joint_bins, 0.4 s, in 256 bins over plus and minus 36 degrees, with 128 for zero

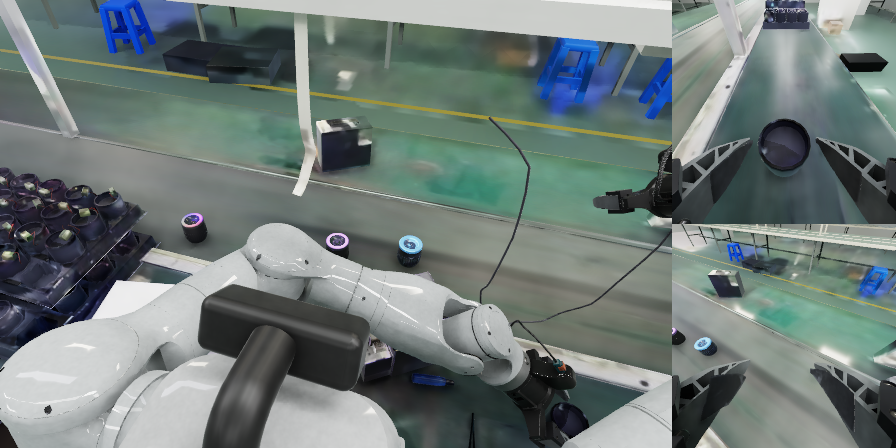R joints 29 -44 -58 -39 100 19 54, 642 -419 284, 66 39 -64, 51 -86 0, 78. L joints 12 -103 15 -73 -79 26 -1, 296 -376 64, 1 -76 -65, -100 -1 0, 78. Camera -87 -88 774, 70 22 -68, 31 -95 0

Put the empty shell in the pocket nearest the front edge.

128 128 128 128 128 128 128 255 135 127 124 132 137 131 126 255
